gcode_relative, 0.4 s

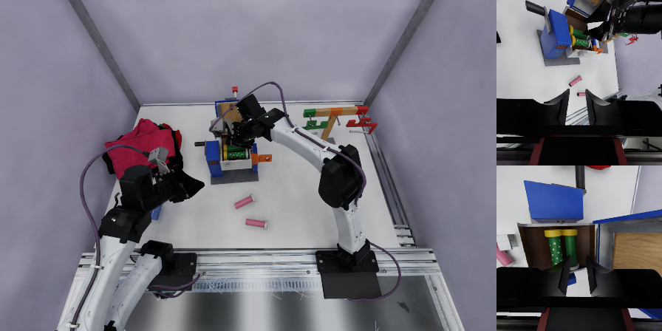R 411 59 159, 29 59 -75, 93 1 37, 30. L 203 183 217, 72 -51 -46, -14 -77 62, 34. Camera -114 14 860, 51 1 -86, -1 -100 -2

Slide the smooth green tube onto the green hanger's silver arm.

T1 G91 G1 X0.0 Y0.0 Z0.0 A0.1 B0.1 C0.1 S29.6
T2 G91 G1 X0.0 Y0.3 Z0.3 A0.0 B0.0 C0.0 S32.8
